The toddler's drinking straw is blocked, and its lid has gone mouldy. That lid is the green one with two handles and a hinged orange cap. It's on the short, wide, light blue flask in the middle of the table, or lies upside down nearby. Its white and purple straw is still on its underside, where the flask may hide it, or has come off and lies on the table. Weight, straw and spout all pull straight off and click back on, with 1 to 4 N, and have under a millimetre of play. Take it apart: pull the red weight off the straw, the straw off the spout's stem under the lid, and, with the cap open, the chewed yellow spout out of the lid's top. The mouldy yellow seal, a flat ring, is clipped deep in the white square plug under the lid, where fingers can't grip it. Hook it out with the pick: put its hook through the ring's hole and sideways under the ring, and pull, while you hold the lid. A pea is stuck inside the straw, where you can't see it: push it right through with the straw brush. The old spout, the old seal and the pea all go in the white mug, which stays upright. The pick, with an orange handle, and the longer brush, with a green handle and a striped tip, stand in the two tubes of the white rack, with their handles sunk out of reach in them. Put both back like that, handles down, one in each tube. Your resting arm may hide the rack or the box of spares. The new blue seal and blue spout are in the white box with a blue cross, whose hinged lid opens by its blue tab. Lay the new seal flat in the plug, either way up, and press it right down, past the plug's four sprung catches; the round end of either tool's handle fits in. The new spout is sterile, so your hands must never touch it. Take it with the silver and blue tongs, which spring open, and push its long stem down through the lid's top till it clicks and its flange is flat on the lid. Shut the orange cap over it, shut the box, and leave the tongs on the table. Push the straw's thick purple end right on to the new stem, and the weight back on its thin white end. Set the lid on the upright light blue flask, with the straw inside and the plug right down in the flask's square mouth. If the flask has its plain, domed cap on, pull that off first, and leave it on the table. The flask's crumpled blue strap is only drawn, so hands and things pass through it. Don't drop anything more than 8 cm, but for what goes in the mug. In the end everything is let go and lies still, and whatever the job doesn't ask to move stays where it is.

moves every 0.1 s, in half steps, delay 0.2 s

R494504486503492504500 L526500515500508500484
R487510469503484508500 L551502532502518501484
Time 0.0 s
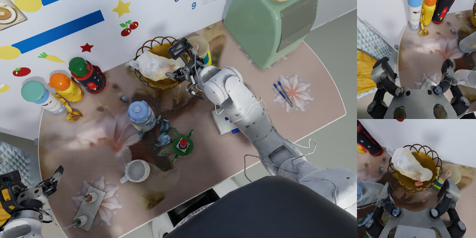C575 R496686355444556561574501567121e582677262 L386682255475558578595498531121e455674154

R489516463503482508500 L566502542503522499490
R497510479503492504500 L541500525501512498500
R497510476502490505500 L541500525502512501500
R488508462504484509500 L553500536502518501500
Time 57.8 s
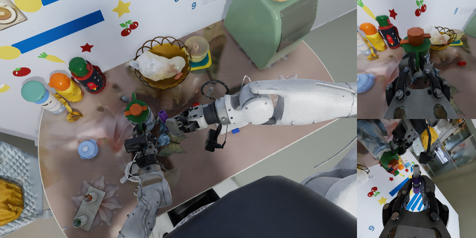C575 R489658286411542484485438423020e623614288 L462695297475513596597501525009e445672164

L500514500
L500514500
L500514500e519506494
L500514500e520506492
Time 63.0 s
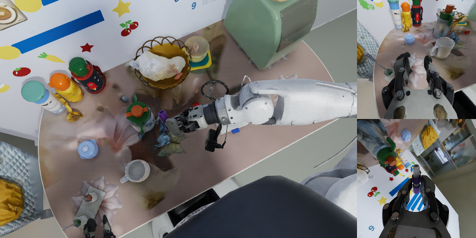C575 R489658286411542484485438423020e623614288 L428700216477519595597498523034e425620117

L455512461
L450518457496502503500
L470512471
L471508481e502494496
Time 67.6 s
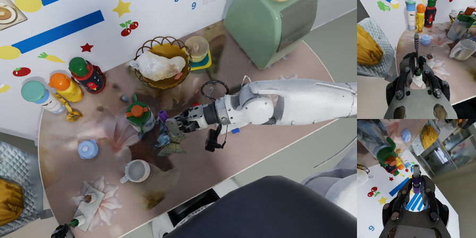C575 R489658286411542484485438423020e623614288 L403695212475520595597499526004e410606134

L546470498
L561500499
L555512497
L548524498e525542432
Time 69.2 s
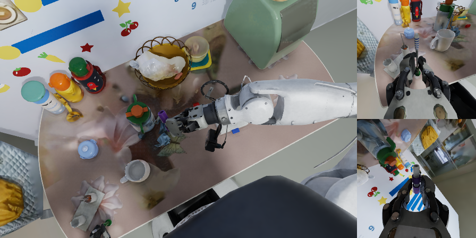C575 R489658286411542484485438423020e623614288 L430705211478522595597500522004e423620119

L502512501
L500508500
L499508502
L499510502
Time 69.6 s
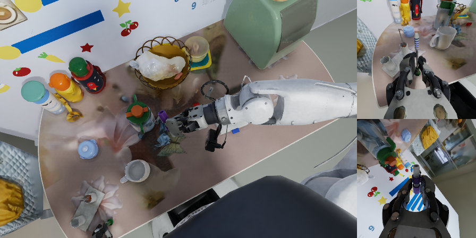C575 R489658286411542484485438423020e623614288 L431708211478522595597500522004e426623117

L499510502
L500504500500500500524
L500500500500500500524
L500500500502500501518
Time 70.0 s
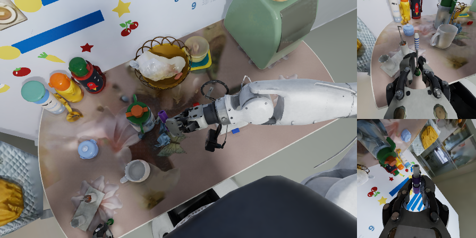C575 R489658286411542484485438423020e623614288 L431710211478522595597500522007e427625117

hold
hold
hold
hold
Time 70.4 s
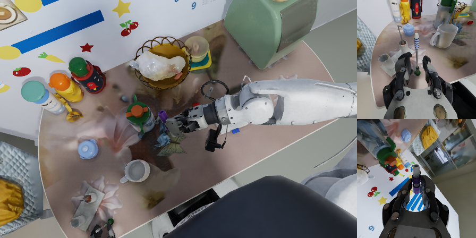C575 R489658286411542484485438423020e623614288 L431710210478522595597500523027e428626117

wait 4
L500516500
L500528500
L499532497
L498518499
L498514499
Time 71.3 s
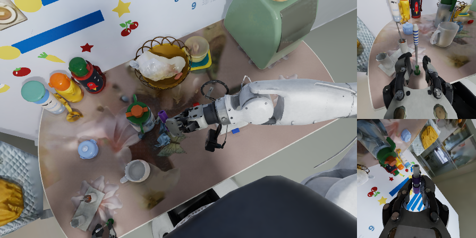C575 R489658286411542484485438423020e623614288 L431713211478521595597500522027e429628116

L498516499
L499518497
L498516499
L500512500
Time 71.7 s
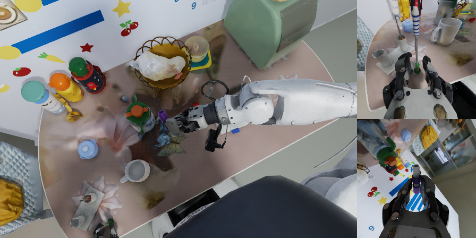C575 R489658286411542484485438423020e623614288 L431716210478521595597500522027e431631116

L500512500
L500514500
L498510499
L498504499500500500474
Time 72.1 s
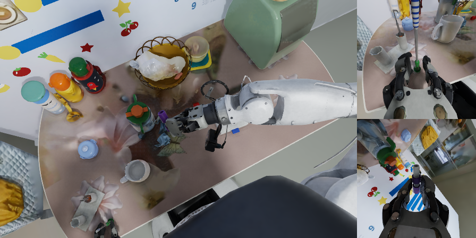C575 R489658286411542484485438423020e623614288 L431719210478521595597500522027e433634116

L500502500500500500474
L500500500500500500486
L500500500500500500489
L500500500500500500489
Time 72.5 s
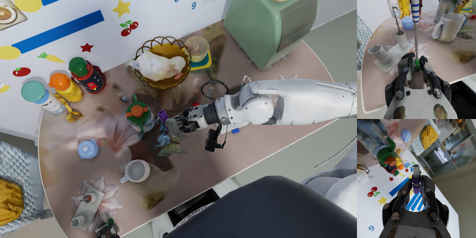C575 R489658286411542484485438423020e623614288 L431720210478521595597500522012e433634116

L500500500500500500489
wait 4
R500502500504502502490 L500476500498500499490
R500502500506502501490 L502450501497500496490
R499504497515502501490 L506454501496502491490
R497504496528504503490 L510470503495502484490
R497506492534504504490 L512482504492502480490
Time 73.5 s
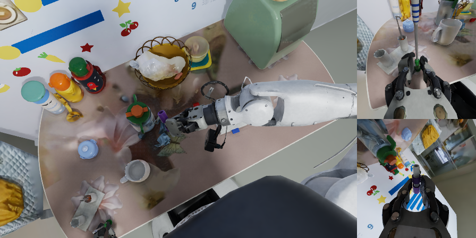C575 R489658287410542487484442420020e623614288 L431714210478522595597498523012e430629116

R496506489536504505490 L513486505490502479490
R496508491536504505490 L513488505490502479490
R495508488536504505490 L513488505491502478490
R495506488536504505490 L513488505491502478490
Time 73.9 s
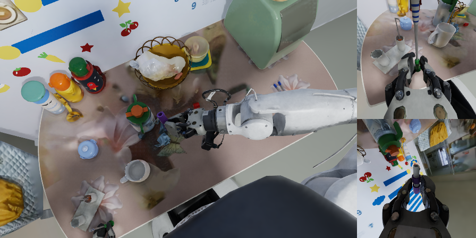C575 R488659287409540502482463409020e622612289 L433711211482531593596486523012e423621119

R496508500545502505490e401370553 L513488505492502480490
R501508503531500500490e422400534 L509492505495502488490
R505508498511498496490 L505498503
hold
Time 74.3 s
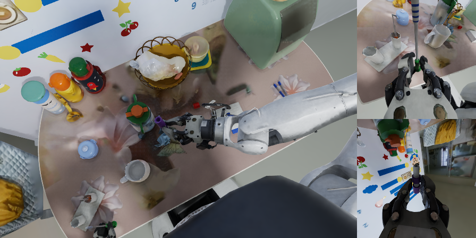C575 R486660286407534513481485403020e611599296 L435709211488538592594474523012e418615123

hold
hold
hold
Re513516496
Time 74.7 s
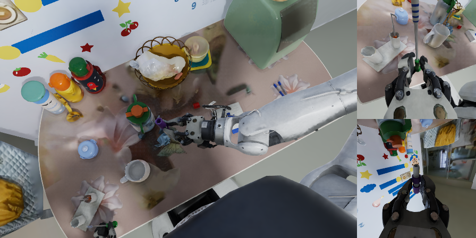C575 R487660286407535513482487403020e606594298 L435709211489539591593473523012e417613124

hold
Re513518497
Re513518497
Re513518497
R493506501515502501490 L508496502496502489490
R485512503533504501490 L515490505491502478490
R480520495538502501490e403486536 L516488508489504474490
R481522493538502501490e401496533 L519488507489506472490
R483524494537502498490 L519488507489506474490
R482524495536502500490 L519486507489506474490
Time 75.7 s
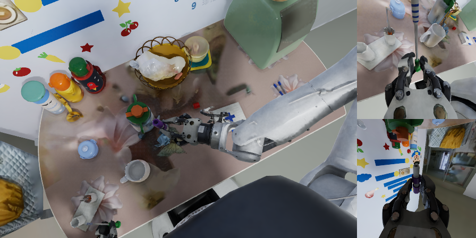C575 R484661287407528524478510403020e595593302 L438708212497546589588459524012e412608130

R480520495538502501490 L518484509490506475490
R482520495536502500490e289450478 L517486506489504477490
R483518494538502501490e255438452 L517488506489504477490
R481512506547498497490e281440436 L517486506489504477490
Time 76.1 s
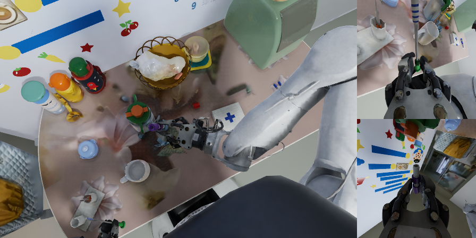C575 R481665287408520533475534409020e576595306 L442705214509552585579445525012e407600140

R483506507542496497490e348460446 L507490504493504487490
R488500501526494497490e419480466 L502496501
R496500498508498497490
R499500502
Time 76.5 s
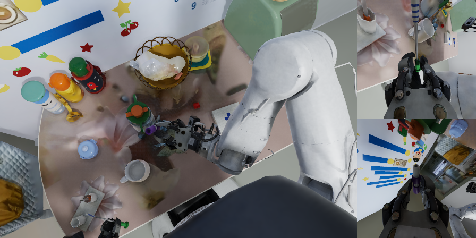C575 R478666288408514535476550417020e549588300 L445703215518555582572436527012e405595146

hold
hold
hold
R487508498484504501490 L505510503496500491490
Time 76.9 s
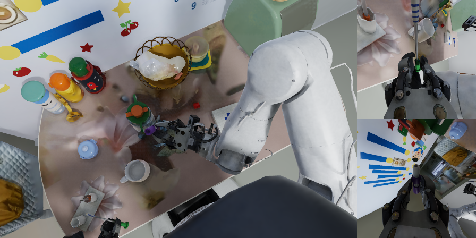C575 R478667288408514536476552418020e546587298 L445703215518555581572437527012e405595146

R476518499468508502490 L511518505489500481490
R469520495464508500490 L511516510489502477490
R471522492464508500490 L512512511491504478490
R469520486462506499490e508506506 L512506511493504478490
R470522485461506498490e512506508 L514502512493502478490
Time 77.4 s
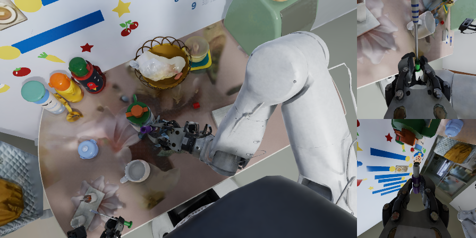C575 R474670287410522537472534410020e545587298 L448706215527558577563429531012e405596146

R471518483462504499490 L514500512493504478490
R471520481462504496490 L514496512495504479490
R471518481462502494490 L512494513496504482490
R470512480464502495490 L514492512494504481490
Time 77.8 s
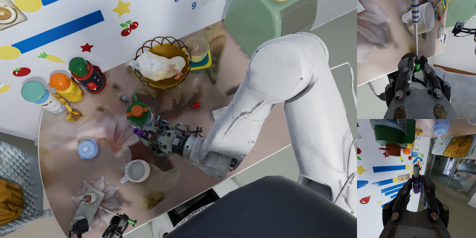C575 R468675283411534532469508405020e547588299 L452706217539557573552421534012e405597145

R473510482464502495490 L515490510494504481490
R474510480462502494490 L516490508494504481490e503510490
R479508485462502494490 L514490507494502481490e503508490
R480504486462502494490 L511488510493500483490
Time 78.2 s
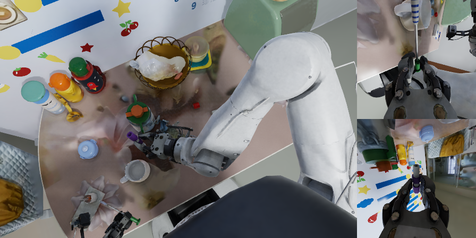C575 R463679278414546521468483407020e548587299 L456705219549554568541416536012e405598145

R483502489463504493490 L514488507491502482490
R485500490463502493490 L515488505489502481490
R488498492462502494490 L516488504488500483490
R490498497462504494490 L516488504488500483490
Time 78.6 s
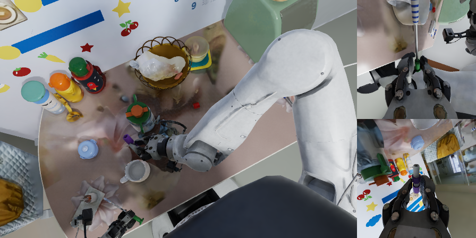C575 R460681274417555508465460415020e552587300 L460702220557551565529414541012e405599146

R493496496463504493490 L519486503487500482490
R495496497463504493490 L519486503487500482490e497500505
R496494498462504494490e537520515 L521484504487500482490e499500502
R499494502462504496490e537524515 L519482507487498482490
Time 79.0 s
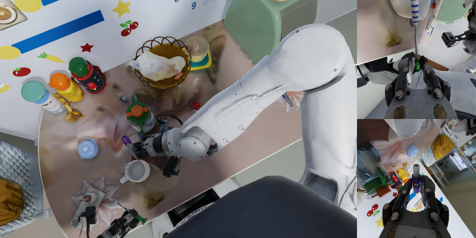C575 R458681272420560493461441429020e558588302 L464699221564548560518415550012e404598149

R502492501462504496490 L519482507487498482490
R503492504462504496490 L520480505487498482490
R503490504462504496490 L520480505487496482490
R503492504462504496490 L520478510488496480490
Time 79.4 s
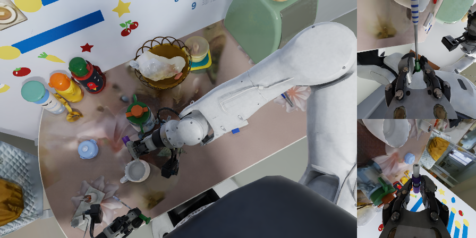C575 R458679271423559478457425449020e565591305 L468695222569545557505419558012e403597150

R503490504462504499490 L519476512488498480490
R504490504462504499490 L520476510487498482490
R506490505461504498490 L519474512488496483490
R504490504460504500490 L518472514488496483490
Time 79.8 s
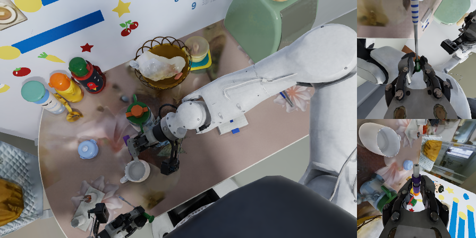C575 R459677270423553464455415472020e569595306 L472690223574540554492426566012e403597152

R504494504462504501490 L517472515488498483490
R504496504462504501490 L516472517491498482490
R505498503461502502490 L518472518491498482490e499504502
R505502503461502502490 L518472518490498484490e500504500
